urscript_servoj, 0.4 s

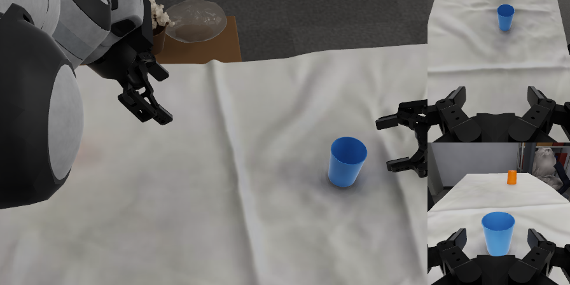R joints -11 46 -20 -106 69 84 157, 517 -291 94, 3 95 -31, 100 -4 -1, 85. L joints -17 10 10 -126 -48 130 69, 541 83 223, 2 -55 -84, -100 -3 0, 85. Camera -119 57 946, 61 -5 -79, -8 -100 0
servoj([-0.1907, 0.8106, -0.3438, -1.8531, 1.1957, 1.4631, 2.7476]) # right
rq_move(1) # right
servoj([-0.3019, 0.1692, 0.1787, -2.1997, -0.8315, 2.2724, 1.2120]) # left
rq_move(0) # left

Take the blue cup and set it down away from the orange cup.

halt
